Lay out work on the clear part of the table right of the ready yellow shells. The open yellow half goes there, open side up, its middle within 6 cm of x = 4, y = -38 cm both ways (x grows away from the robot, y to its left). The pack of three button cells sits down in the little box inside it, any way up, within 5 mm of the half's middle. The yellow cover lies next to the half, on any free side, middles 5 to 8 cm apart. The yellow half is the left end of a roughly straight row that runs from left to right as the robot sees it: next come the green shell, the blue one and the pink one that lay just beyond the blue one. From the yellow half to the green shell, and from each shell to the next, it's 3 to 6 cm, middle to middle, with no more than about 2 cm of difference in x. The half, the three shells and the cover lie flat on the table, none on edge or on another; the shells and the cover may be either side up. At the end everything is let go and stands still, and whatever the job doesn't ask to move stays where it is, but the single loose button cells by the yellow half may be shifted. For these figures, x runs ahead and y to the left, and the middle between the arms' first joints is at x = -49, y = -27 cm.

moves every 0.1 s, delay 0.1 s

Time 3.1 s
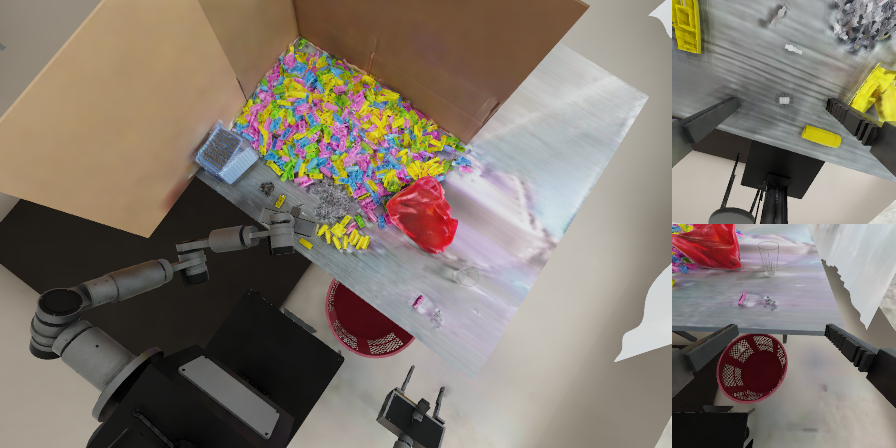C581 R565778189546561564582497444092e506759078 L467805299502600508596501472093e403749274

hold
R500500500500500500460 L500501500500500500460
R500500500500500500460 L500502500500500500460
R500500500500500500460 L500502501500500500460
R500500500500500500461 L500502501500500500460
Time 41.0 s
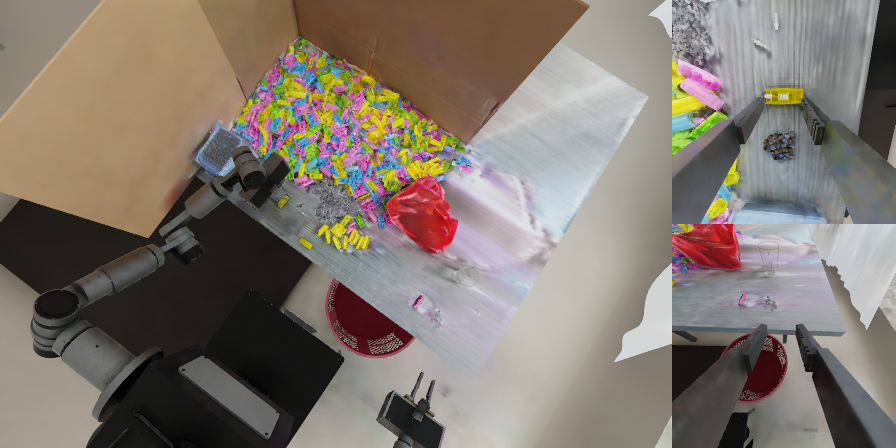C581 R565778189546561564582497444031e506759078 L454800322519597486440500420045e393745286

L495495503489499485511
L496495503489498485500
L498497501494499492500
hold
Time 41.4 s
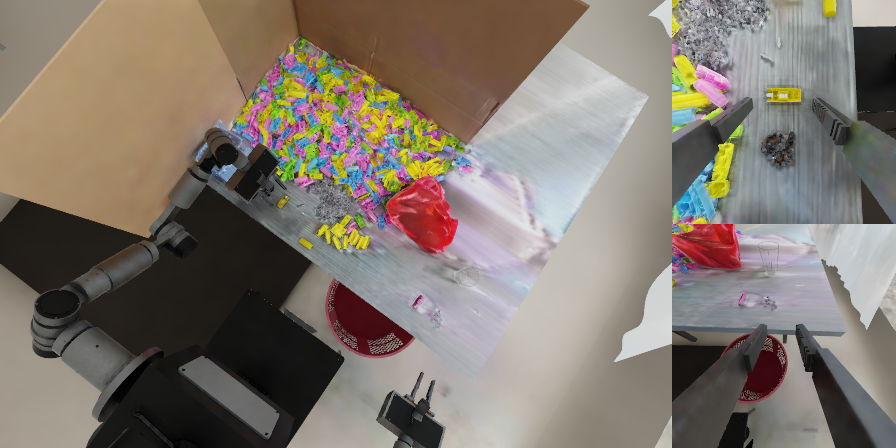C581 R565778189546561564582497444031e506759078 L452798323539588472442500419062e386747288

hold
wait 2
L504507497e502502498
L512518491500501500500e505505493
L512520489e505505492
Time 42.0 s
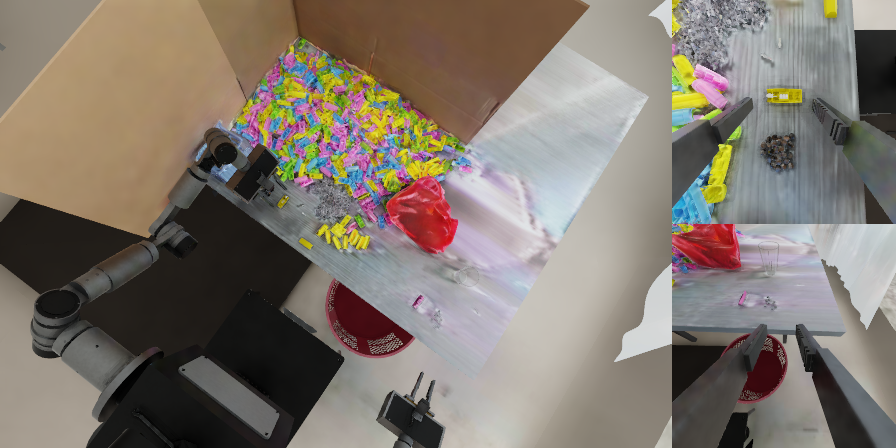C581 R565778189546561564582497444031e506759078 L454800322540587472442500419062e386747288

L506510494e503503496
L501502499
hold
hold
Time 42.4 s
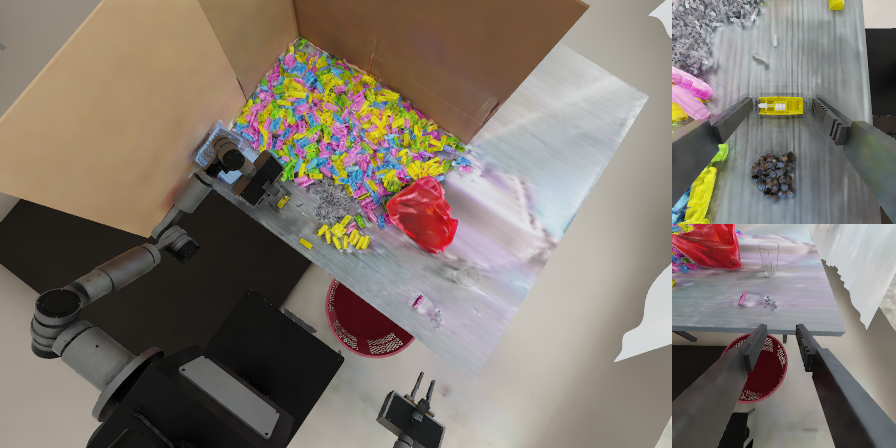C581 R565778189546561564582497444031e506759078 L456804320539587471441499419062e387749286

hold
L500501500
L501502499
L501502499
L501502500
L501502500
L500502499
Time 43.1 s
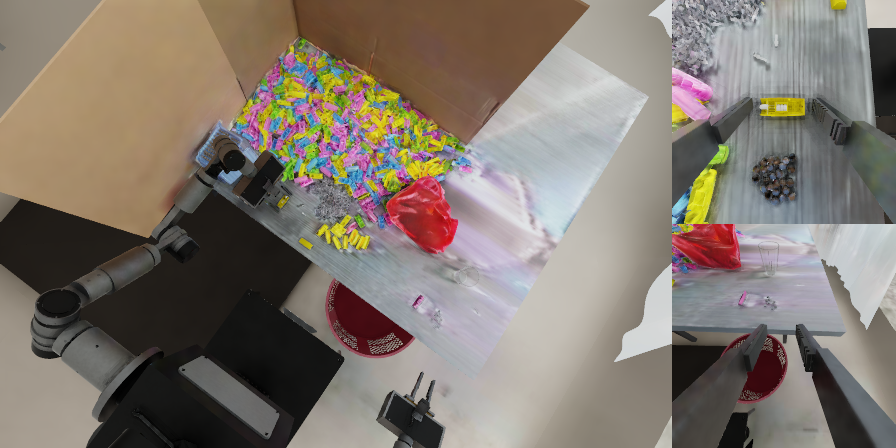C581 R565778189546561564582497444031e506759078 L457805320539587471441500419062e387749286

L500502499
L501503500
L500500500
L500500500
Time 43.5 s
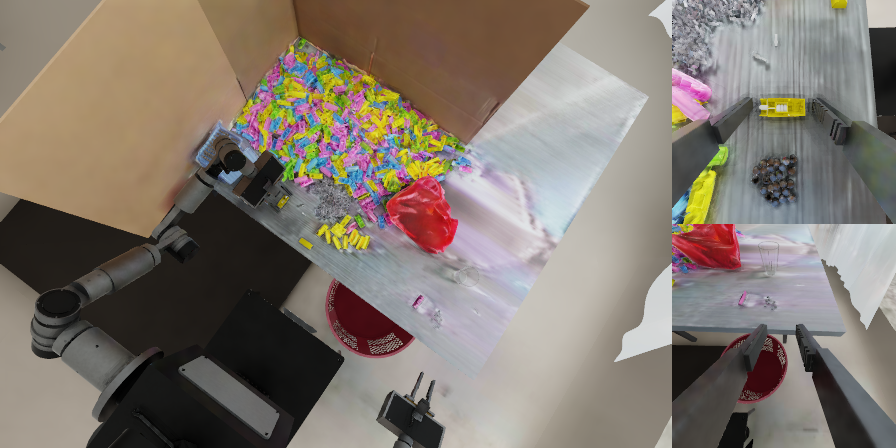C581 R565778189546561564582497444031e506759078 L457805320539587471441500419062e387749286

hold
L500500500
L499499500
L499498500
L499499500
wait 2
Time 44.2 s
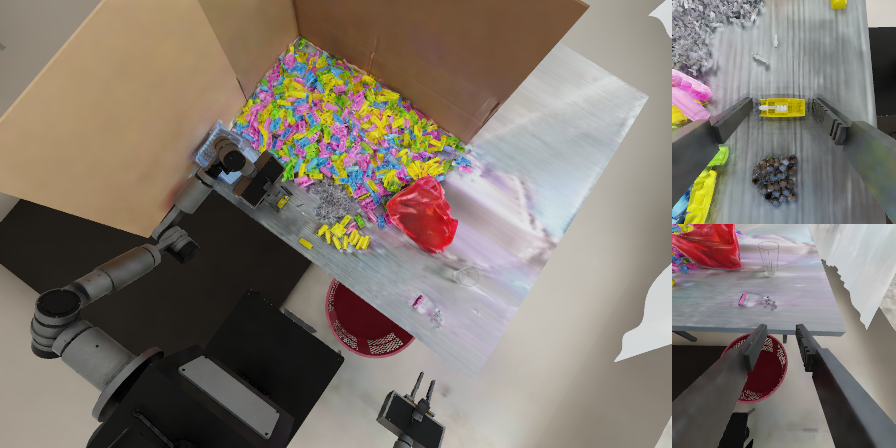C581 R565778189546561564582497444031e506759078 L457805319539587471441500419062e387749286

hold
L500500500500500500466
L500500500500500500466
L500500499500500500477
L500500500500500500486
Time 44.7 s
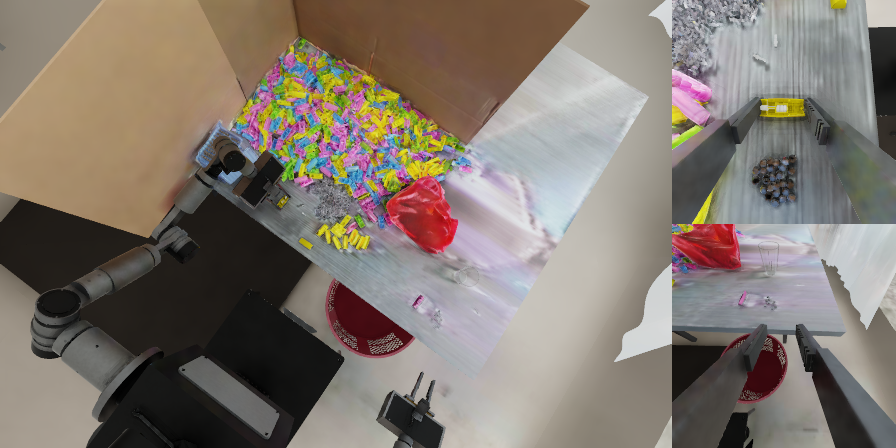C581 R565778189546561564582497444031e506759078 L457805319539587471441500419044e387749286

L500500500500500500486
L500500500500500500486
L501497500
L501492500
L501489500
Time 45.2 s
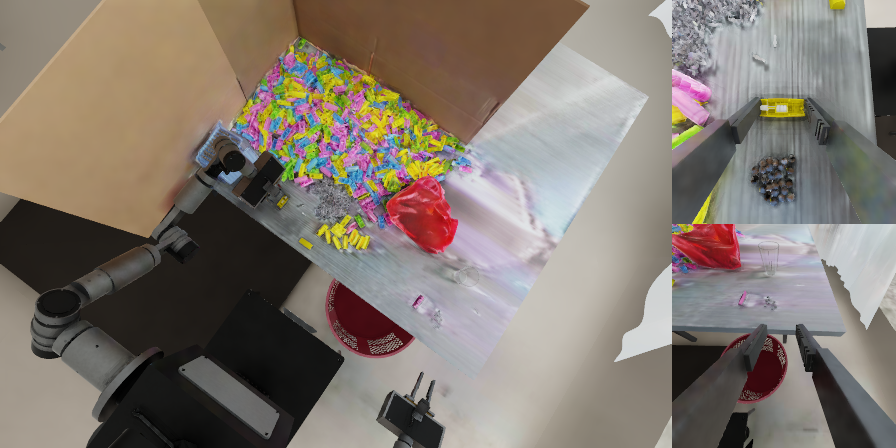C581 R565778189546561564582497444031e506759078 L456804319539587471441500419044e387749285

L501488500
L505473496500494500490
L509458493500488500490
L511455491500487500490
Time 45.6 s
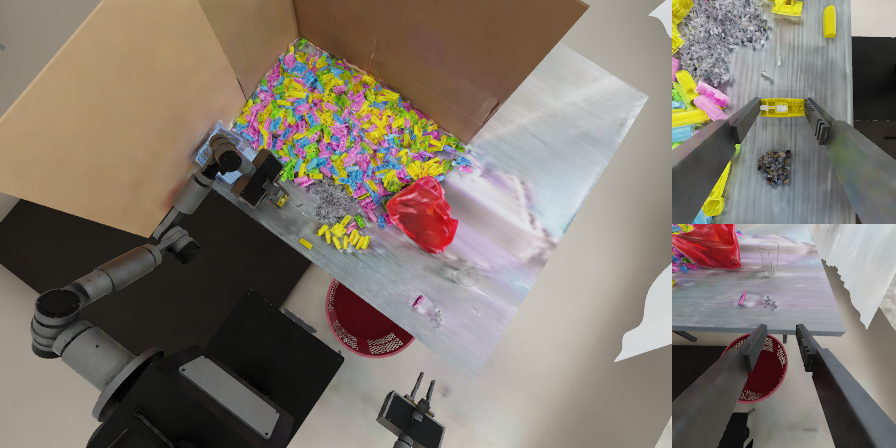C581 R565778189546561564582497444031e506759078 L458794318541588474447500415044e389748285

L511456491500487500490
L506476495500493500490
L502494499
hold
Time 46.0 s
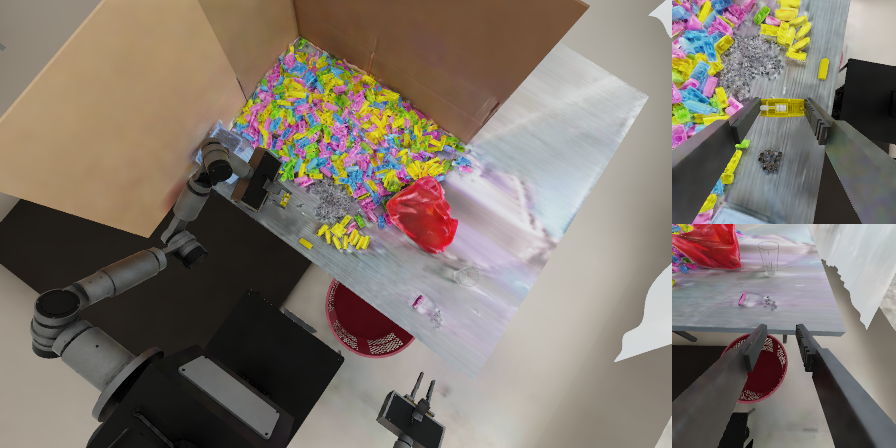C581 R565778189546561564582497444031e506759078 L462780316544587480459500409044e394748282

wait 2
L506503497500499501490e502500498
L522509489499497502490e508500495
L542516478497495502490e516499490
L558521467497493503490e523497485
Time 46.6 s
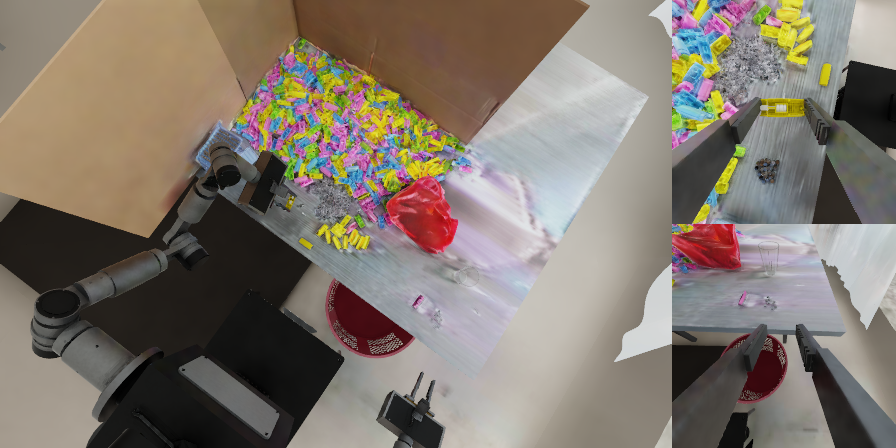C581 R565778189546561564582497444031e506759078 L469783312543588480463498407044e397747281

L568523457498492503490e527495481
L573523449500492502490e530493478
L572521444501492501490e530492476
L567516442502493499490e529490475
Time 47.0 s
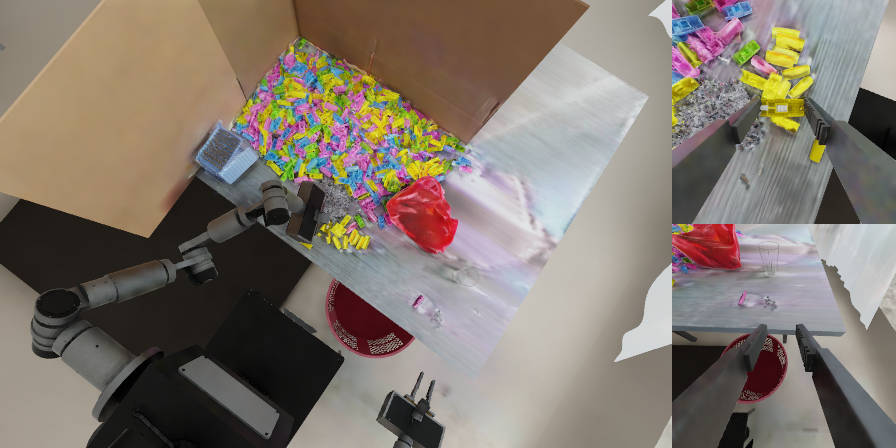C581 R565778189546561564582497444031e506759078 L498793293542589484476494403044e408745273

L560511445503494497490e525490476
L549506453503496496490e521490479
L536502463503497496490e516492484
L521499477502498498490e509494490
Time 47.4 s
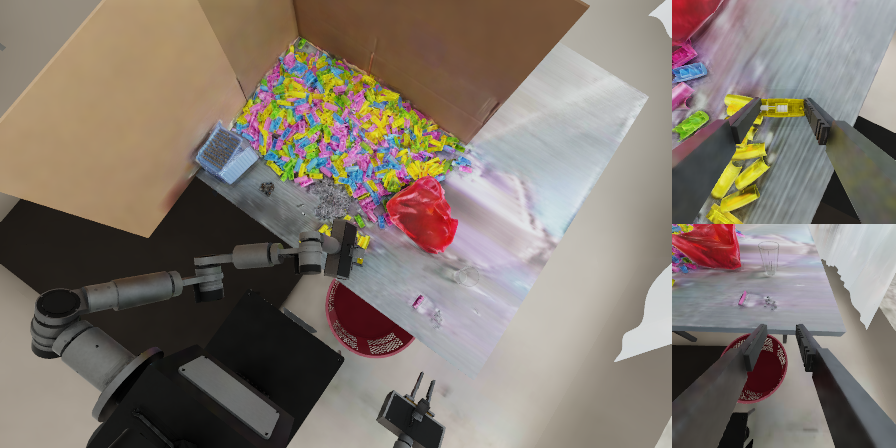C581 R565778189546561564582497444031e506759078 L522798272547588492484499401044e418741264

L508500491e504497496
hold
hold
hold
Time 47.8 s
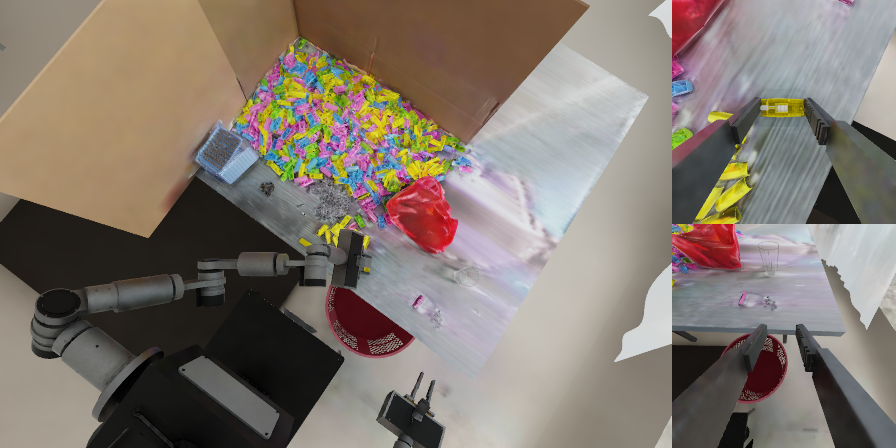C581 R565778189546561564582497444031e506759078 L526798268547588493485500401044e421740261

hold
L501506501500498500490
L501512502500495500490
L501513501500494500490
L501511500500497500490
L501509500
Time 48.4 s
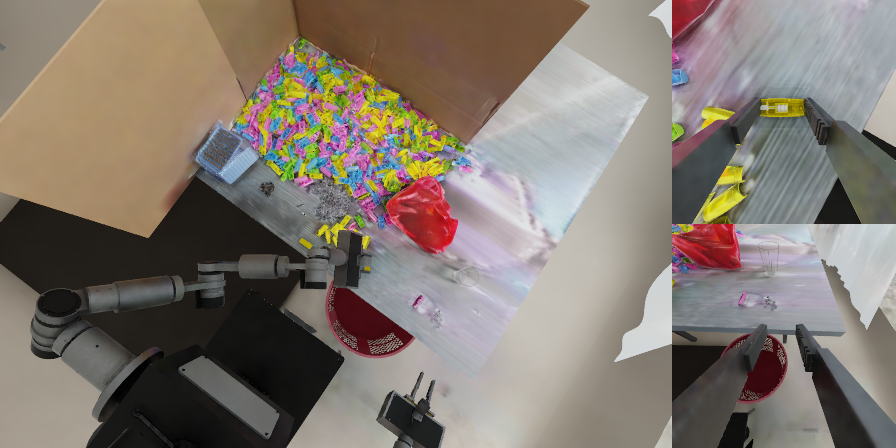C581 R565778189546561564582497444031e506759078 L526802269548588496492500400044e420741260

L500506500
L500504500e497500507
L500502500500500500514e498499507
L500501501500500500510
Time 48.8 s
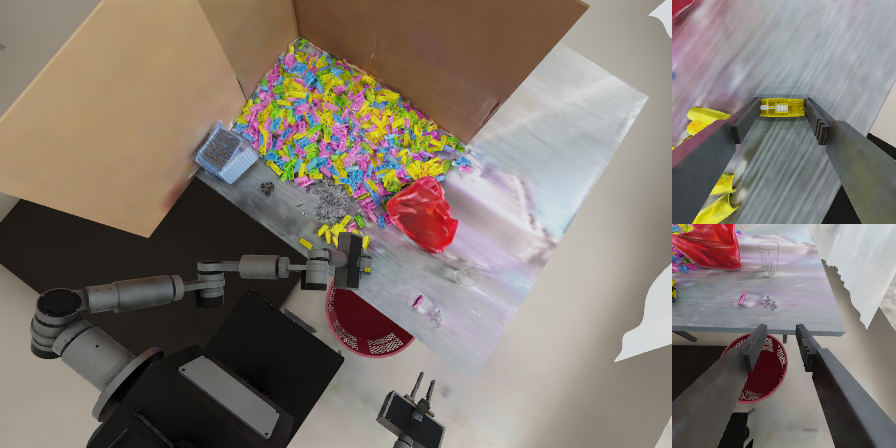C581 R565778189546561564582497444031e506759078 L527805268548588496492500400046e420741260

L500497500
L500493500
L500490500
L500488501
